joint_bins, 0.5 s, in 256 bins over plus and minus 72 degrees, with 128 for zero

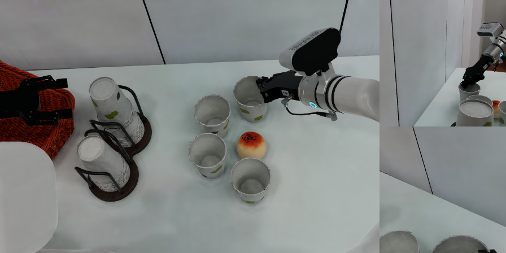R joints 38 89 -142 -32 -19 -40 82, 498 -200 78, 54 58 -61, 67 -74 -12, 3. L joints -24 -93 90 38 62 82 -71, 400 159 190, 32 -89 -34, -94 -33 -1, 62. Camera 5 -195 806, 47 16 -87, 7 -99 -15

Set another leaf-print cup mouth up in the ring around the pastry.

125 120 126 113 128 135 133 103 128 128 128 127 128 128 128 255
